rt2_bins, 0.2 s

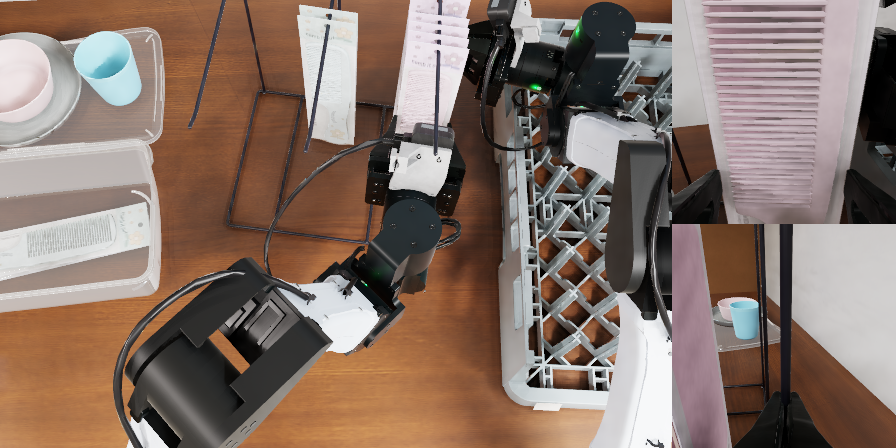R 543 -125 172, 35 93 0, 93 -35 3, 4. L 433 -97 153, 97 -22 -6, -22 -98 1, 60. Camera 32 25 892, 36 -2 -93, -5 -100 0

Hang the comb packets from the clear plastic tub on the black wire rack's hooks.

0 128 128 128 128 128 128 255 129 128 128 128 127 128 51
